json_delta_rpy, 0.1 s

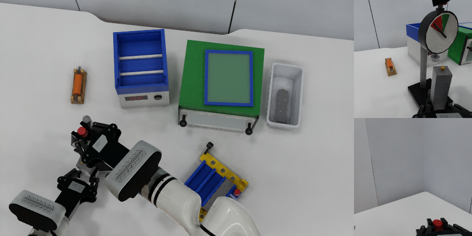R 332 210 217, 48 83 -29, 86 -51 0, 17. L 287 222 50, 84 -22 -50, -26 -97 0, 22. Camera 115 3 1025, 31 4 -95, 12 -99 0

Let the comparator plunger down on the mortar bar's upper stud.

{"right": {"position": {"x": 0.0, "y": 0.0, "z": 3.2}, "grip": 0.00}, "left": {"grip": 0.00}}
